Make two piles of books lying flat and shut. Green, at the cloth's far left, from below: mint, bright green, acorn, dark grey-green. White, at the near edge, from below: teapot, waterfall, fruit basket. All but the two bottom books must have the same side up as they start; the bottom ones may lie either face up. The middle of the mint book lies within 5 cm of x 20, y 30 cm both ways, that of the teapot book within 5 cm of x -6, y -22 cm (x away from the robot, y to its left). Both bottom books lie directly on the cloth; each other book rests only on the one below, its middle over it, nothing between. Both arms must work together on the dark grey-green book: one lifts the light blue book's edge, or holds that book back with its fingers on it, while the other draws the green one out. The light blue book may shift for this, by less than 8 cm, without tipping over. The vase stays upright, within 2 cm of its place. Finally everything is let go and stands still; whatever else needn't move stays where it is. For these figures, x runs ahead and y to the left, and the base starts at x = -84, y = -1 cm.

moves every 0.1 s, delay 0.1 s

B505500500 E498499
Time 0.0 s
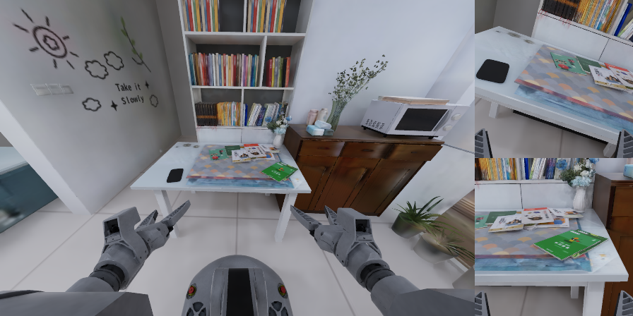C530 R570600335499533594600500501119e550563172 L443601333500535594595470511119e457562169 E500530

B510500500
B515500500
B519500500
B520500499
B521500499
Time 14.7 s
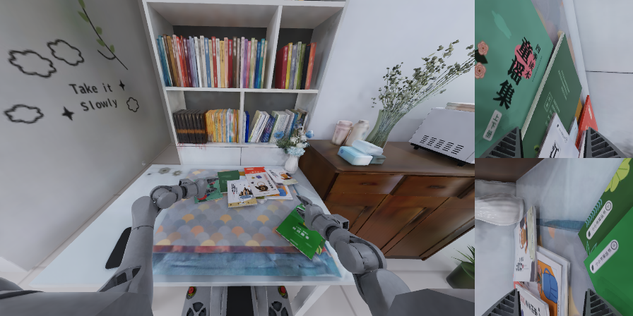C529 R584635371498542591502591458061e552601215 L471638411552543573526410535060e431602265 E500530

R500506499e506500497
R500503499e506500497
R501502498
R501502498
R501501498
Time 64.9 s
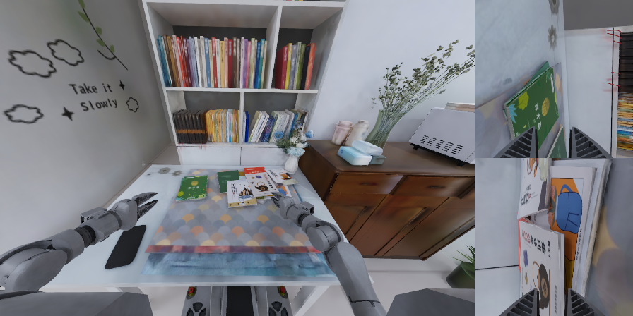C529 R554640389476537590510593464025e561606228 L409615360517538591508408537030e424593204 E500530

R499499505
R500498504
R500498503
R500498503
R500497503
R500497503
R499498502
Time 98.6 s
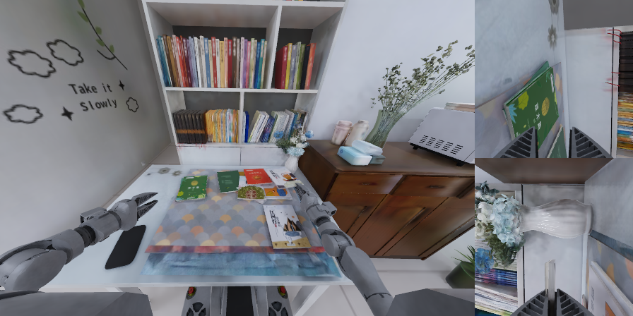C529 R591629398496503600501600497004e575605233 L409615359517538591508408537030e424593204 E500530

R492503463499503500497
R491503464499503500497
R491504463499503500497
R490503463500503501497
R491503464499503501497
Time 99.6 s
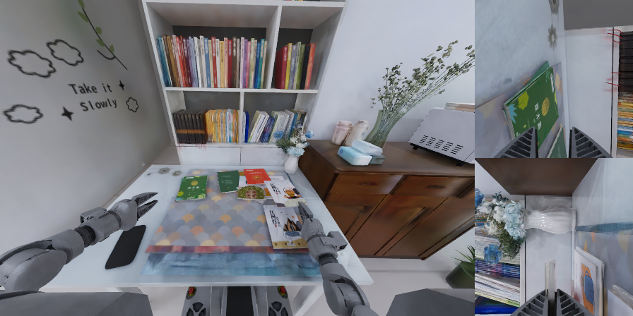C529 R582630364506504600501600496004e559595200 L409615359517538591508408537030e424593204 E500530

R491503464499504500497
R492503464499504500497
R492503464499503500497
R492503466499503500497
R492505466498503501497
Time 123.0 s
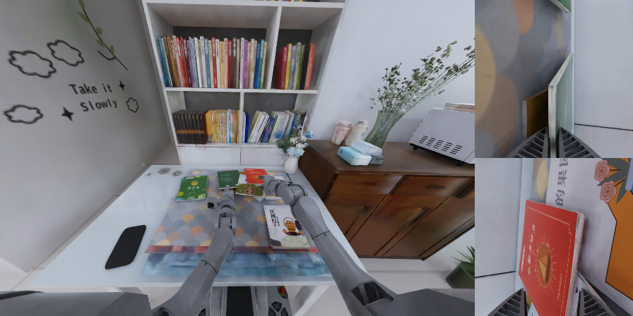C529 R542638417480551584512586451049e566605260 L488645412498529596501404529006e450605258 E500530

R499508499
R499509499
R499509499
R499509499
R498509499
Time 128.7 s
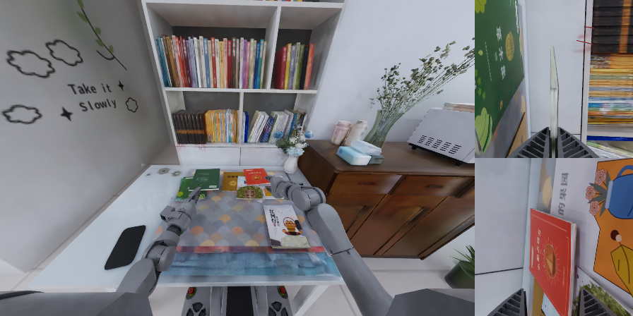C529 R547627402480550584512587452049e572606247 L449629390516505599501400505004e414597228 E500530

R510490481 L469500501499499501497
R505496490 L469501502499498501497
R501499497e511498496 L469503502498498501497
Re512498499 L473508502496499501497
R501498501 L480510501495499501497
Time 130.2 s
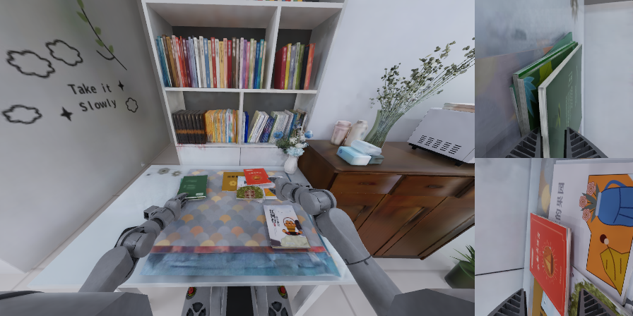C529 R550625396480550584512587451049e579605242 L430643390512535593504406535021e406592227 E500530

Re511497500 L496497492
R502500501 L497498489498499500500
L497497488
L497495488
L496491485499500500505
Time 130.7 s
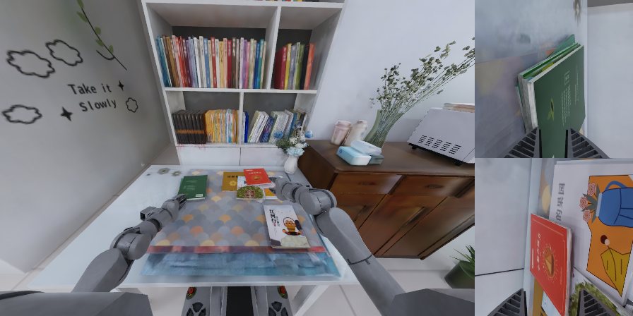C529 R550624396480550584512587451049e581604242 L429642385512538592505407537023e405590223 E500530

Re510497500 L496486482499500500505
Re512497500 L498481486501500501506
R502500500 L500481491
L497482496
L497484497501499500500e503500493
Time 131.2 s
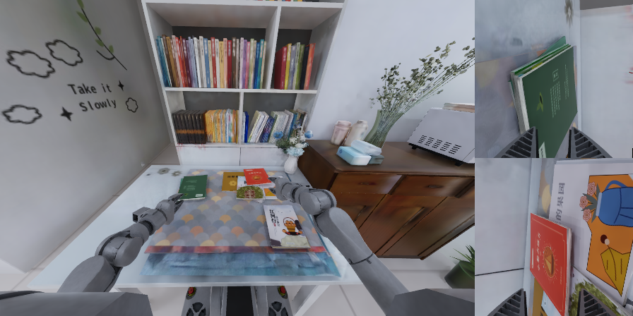C529 R550624396480550584512587451049e584604243 L428634379512538592505407537029e404587216 E500530

L498487498e504501494
L500490498501500500500
Re510497501 L499491499
Re511496501 L499492500501500500500
R502499502 L500493500
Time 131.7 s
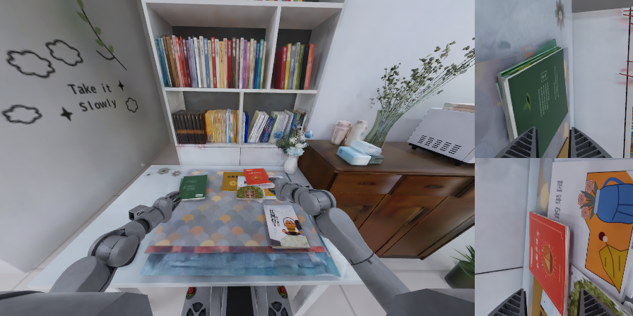C529 R550625396480550584512586451049e585603243 L427629377512536592505407536029e404586213 E500530

L500493500
L500493499
L499494500501499500500
Re508497501 L499496500
Re507497500 L498497501
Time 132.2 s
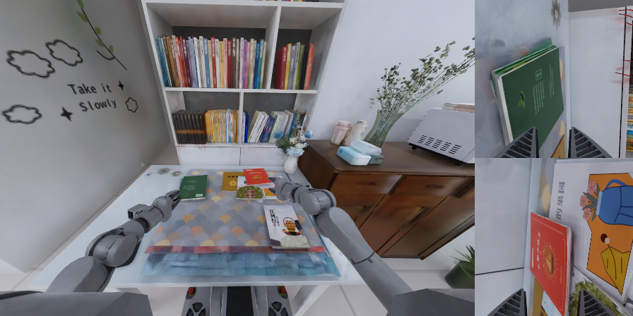C529 R550625396480550584512587451049e587603243 L428627377512536593505407536029e404586213 E500530

R502499500 L498497501
L498498501
L498498501
L498498501
hold
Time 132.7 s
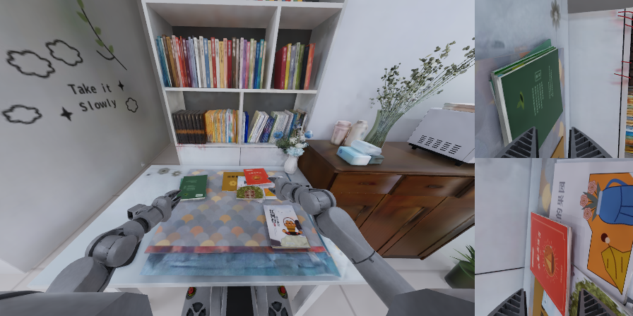C529 R550624396480550584512587451049e588602243 L427626377512535593504407535029e405586212 E500530

hold
hold
hold
hold
hold
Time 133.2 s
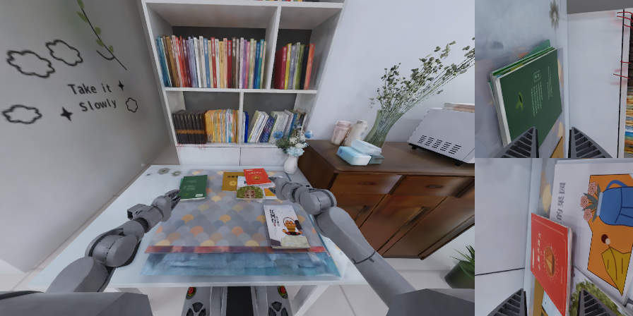C529 R550624396480550584512587452049e588602243 L427626377511535593504406535029e405586212 E500530

hold
hold
hold
hold
hold
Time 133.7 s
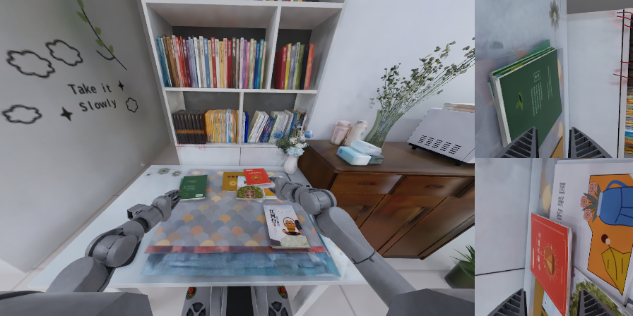C529 R550624396480550584512587452049e588602243 L427626377511535593504406535029e405586212 E500530

hold
hold
hold
hold
hold
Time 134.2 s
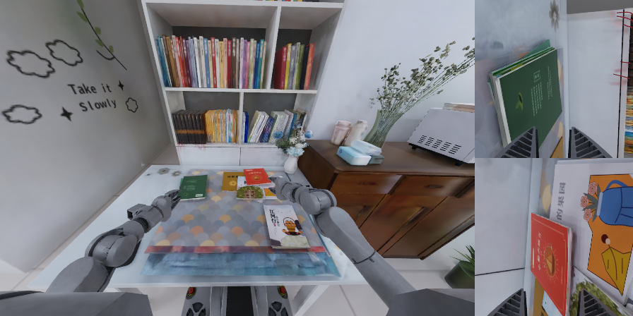C529 R550624396480550584512587452049e588602243 L427626377511535593504406535029e405586212 E500530

done
